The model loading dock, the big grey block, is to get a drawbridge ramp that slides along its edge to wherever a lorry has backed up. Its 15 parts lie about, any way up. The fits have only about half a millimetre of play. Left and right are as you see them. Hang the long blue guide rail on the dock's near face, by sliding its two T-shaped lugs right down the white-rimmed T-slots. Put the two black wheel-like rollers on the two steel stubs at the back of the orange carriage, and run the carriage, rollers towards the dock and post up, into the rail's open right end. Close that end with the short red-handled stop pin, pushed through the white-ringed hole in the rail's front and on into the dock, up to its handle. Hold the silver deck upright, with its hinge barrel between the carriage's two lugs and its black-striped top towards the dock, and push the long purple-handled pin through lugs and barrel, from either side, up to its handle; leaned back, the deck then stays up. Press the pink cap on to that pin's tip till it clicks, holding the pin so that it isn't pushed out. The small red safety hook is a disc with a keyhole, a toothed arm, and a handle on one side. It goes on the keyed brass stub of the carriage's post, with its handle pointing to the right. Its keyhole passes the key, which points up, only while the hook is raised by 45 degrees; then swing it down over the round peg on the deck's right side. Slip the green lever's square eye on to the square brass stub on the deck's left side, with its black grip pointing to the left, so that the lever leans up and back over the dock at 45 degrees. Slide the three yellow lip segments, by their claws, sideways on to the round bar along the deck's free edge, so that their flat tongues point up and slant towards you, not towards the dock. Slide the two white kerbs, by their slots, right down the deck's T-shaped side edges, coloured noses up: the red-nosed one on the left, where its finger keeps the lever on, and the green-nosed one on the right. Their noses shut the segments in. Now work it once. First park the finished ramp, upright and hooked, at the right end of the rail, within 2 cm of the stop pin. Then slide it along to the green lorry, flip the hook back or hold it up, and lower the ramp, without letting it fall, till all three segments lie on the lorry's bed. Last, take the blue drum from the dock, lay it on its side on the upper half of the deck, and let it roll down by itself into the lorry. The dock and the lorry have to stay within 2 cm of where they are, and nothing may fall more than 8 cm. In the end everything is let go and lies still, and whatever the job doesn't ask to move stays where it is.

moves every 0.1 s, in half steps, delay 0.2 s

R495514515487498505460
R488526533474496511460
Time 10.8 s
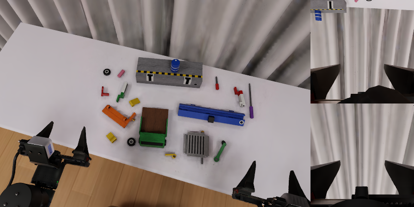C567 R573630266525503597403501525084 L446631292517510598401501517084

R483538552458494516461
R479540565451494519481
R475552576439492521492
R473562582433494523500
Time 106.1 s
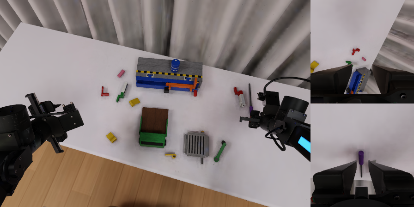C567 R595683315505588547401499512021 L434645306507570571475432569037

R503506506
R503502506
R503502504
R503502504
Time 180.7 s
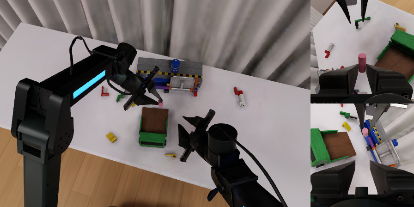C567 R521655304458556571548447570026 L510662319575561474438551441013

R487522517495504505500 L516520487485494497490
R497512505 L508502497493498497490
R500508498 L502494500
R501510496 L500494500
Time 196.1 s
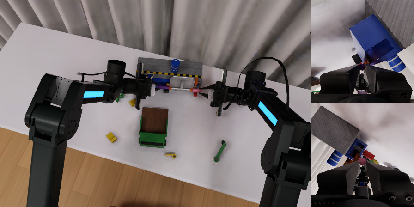C567 R545680342417543535493554416013 L508681345589541519508444583012

R444484486501486514490 L552478460500520488490
R444484486500486512490 L552478460500520488490
R455488488502488510490 L543482468500518490490
R466492492501492508490 L532486476501514492490
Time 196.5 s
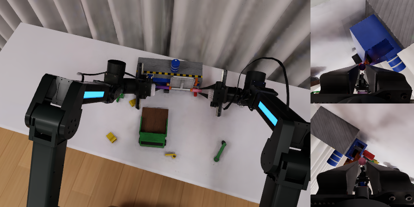C567 R545680342417543535492554416013 L508681345589541519508444583012

R477494496501494506490 L525490481501510494490
R489496498500496502490 L516494489499506496490
R496498499500498502490 L509496494500504498490
R500500500502500500490 L504498497500500498490
R504502501 L498500502
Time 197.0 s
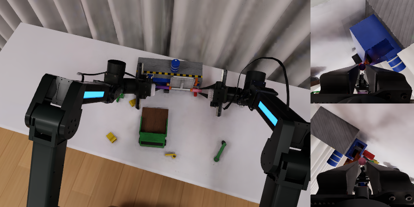C567 R545680342417543535492554416013 L508681345589541519508444583012

R504502501
R506502501500502500490 L494502503500498500490
R511506502502502498490 L491504508500496502490
R513506502 L491504508
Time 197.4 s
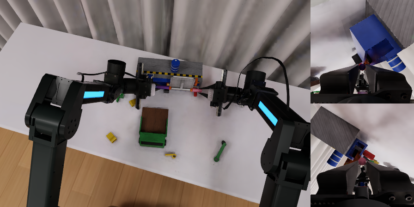C567 R545680342417544535493554416013 L508681345589541519508445583012

R513506502 L491504508
R511506502 L491504508
R502504500 L494502503
R498502498500500500490 L500500500500500498490
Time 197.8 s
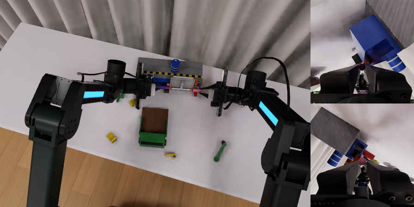C567 R545680342417544535492554416013 L508681345589542519508445583012

R496504499 L502500500
hold
hold
hold
